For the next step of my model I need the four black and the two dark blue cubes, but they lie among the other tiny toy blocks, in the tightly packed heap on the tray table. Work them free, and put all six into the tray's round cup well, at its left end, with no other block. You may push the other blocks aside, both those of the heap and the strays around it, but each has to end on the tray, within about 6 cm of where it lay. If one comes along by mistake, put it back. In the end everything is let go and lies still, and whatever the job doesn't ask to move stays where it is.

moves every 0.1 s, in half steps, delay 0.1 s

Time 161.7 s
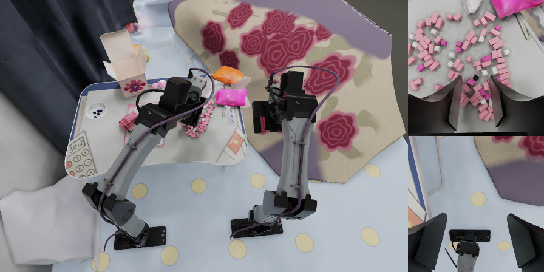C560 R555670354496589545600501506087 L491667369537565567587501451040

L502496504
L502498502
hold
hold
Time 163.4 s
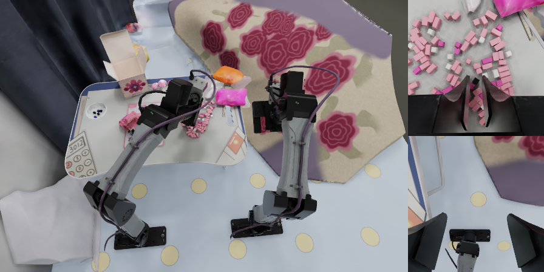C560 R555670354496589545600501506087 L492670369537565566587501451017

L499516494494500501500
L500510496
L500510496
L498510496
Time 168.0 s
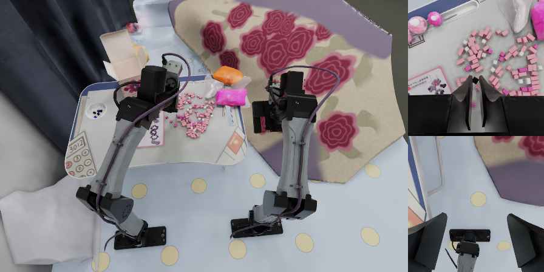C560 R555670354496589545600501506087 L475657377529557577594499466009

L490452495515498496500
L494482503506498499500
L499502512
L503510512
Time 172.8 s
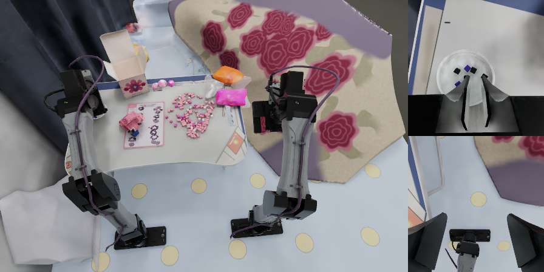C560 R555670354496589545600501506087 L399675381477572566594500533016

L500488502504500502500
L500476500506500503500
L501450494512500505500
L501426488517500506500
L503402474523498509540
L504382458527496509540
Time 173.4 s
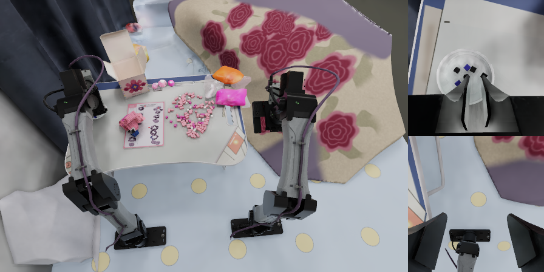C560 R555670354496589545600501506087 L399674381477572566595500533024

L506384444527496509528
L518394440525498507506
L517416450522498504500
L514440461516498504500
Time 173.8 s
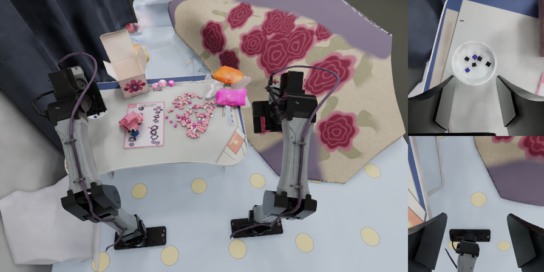C560 R555670354496589545600501506087 L399663374473565571594501534060

L509462471510498501500
L506476479506498501500
L504478482506498501500
L504476484508498501500
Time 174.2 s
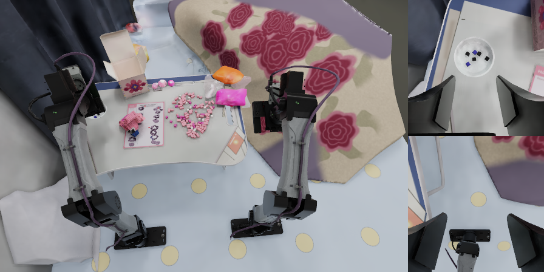C560 R555670354496589545600501506087 L400660372473563573594500534060

L504474484508498501500
L504472484508498501500
L503470486510498501500
L505472488510498501500
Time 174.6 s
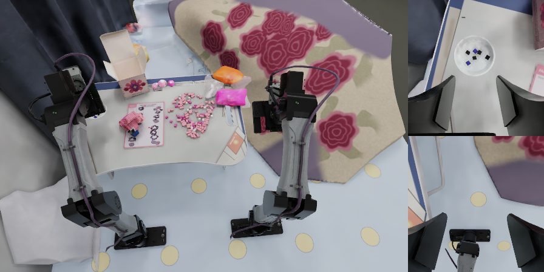C560 R555670354496589545600501506087 L400660371473563573594500534060

L503478492508498501500
L502490498
L500500504
L497504506
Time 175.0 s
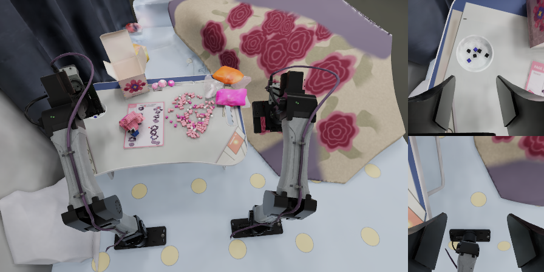C560 R555670354496589545600501506087 L400656369472560575594500535060

L497504506
L497504506
L497502506
L497502506
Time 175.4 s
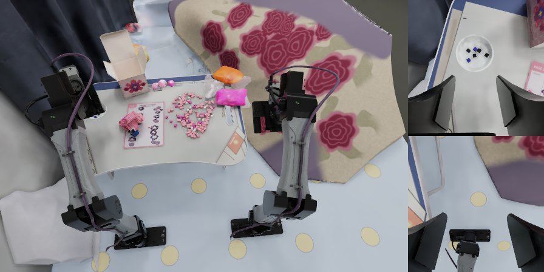C560 R555670354496589545600501506087 L400656369472561575594500535060

L497502506
L497502506
L497500506
L497500506
L497500506
L497500506
L498502504
hold
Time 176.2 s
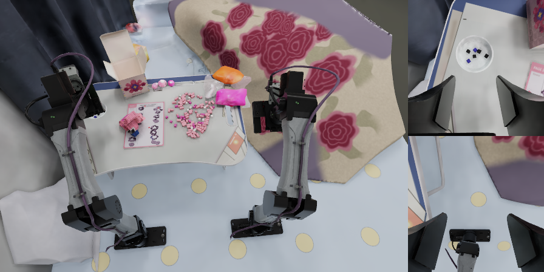C560 R555670354496589545600501506087 L400656369472560575594499535060

hold
hold
hold
hold
hold
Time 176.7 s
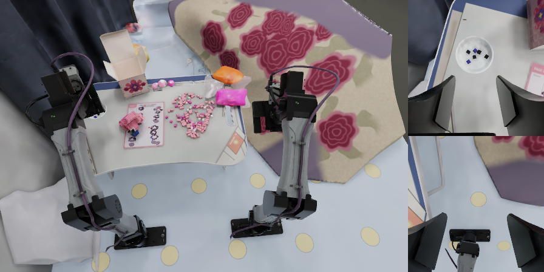C560 R555670354496589545600501506087 L400656370472560575594499535060

hold
hold
hold
hold
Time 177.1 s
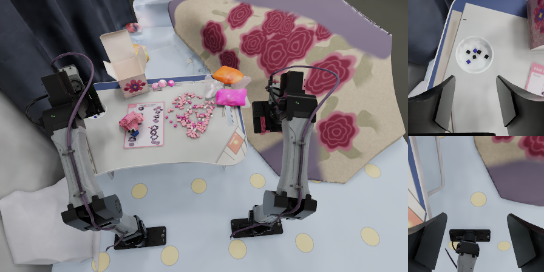C560 R555670354496589545600501506087 L400656370472560575594499535060

done
